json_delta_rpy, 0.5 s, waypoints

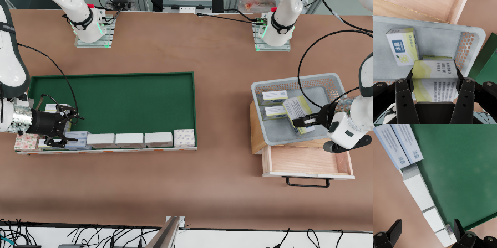R 648 -356 290, -13 46 -88, -92 27 27, 81. L 624 434 366, -24 -15 -96, 28 -96 8, 60. Camera 880 48 1071, -32 -1 -95, -2 100 0

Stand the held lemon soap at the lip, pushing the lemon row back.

{"right": {"position": {"x": -11.9, "y": 131.1, "z": 76.7}, "rotation": {"roll": 15.2, "pitch": 12.8, "yaw": -15.7}}, "left": {"position": {"x": 13.4, "y": -207.4, "z": 6.8}, "rotation": {"roll": -9.0, "pitch": -15.6, "yaw": -0.8}, "grip": 0.23}}
